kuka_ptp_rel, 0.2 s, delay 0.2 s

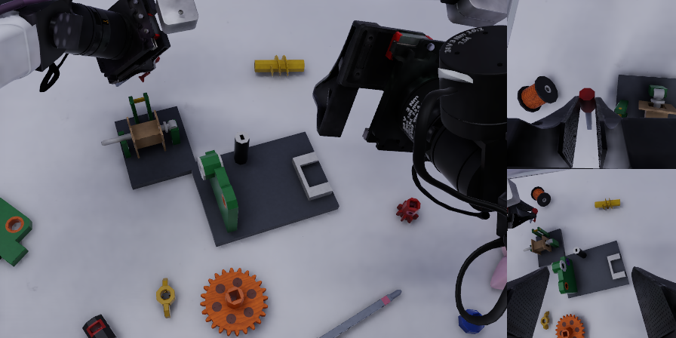R joints 37 66 67 -29 22 28, 306 -125 299, 88 21 -43, 10 -96 -26, 89. L joints -15 115 90 -24 26 50, 489 125 127, 46 -58 -67, -89 -36 -30, 15. Camera 3 12 706, 47 -5 -88, -1 -100 5

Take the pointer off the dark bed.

L: PTP_REL {A1 0.72, A2 1.54, A3 1.94, A4 -4.79, A5 -2.35, A6 4.59}
L: GRIP(0.0)
